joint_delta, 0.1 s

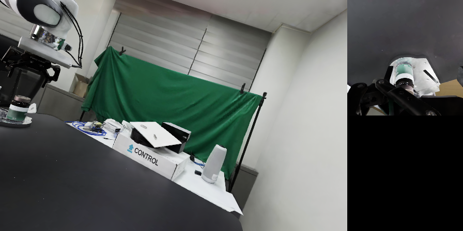R joints 14 11 13 -128 23 153 -53, 532 296 242, 13 30 -95, -87 49 3, 84. Camera 88 -362 348, 98 20 -3, 20 -91 37

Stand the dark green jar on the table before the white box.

R472578532590545481376500
